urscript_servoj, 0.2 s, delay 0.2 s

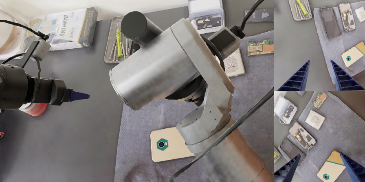R joints -36 -6 18 -106 -5 108 -11, 421 -93 128, 38 -3 -92, -70 -66 -27, 99. L joints -24 28 4 -111 45 100 83, 407 200 145, 33 -33 -88, -27 -93 25, 52. Camera 141 -213 722, 39 38 -84, 11 -92 -37
servoj([-0.6267, -0.1016, 0.3088, -1.8500, -0.0840, 1.8769, -0.1986]) # right
rq_move(10) # right
servoj([-0.4155, 0.4816, 0.0781, -1.9328, 0.7769, 1.7473, 1.4414]) # left
rq_move(126) # left

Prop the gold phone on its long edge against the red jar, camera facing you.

servoj([-0.7141, -0.1661, 0.4722, -1.7415, -0.3147, 1.8298, 0.1830]) # right
rq_move(11) # right
rq_move(127) # left
